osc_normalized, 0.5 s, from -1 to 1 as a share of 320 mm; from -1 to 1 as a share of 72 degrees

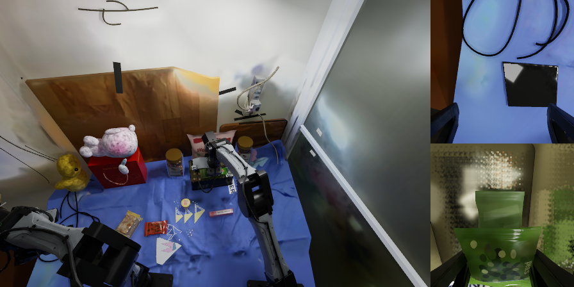R 471 30 59, 21 14 -97, 94 24 24, 56. L 62 505 163, 5 25 -97, 48 -85 -20, 89. Camera -84 5 864, 67 1 -74, 6 -100 3

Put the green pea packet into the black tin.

[-0.002, 0.001, 0.004, 0.002, -0.001, 0.000, -0.11, 0.000, 0.000, 0.000, 0.000, 0.000, 0.000, -0.84]
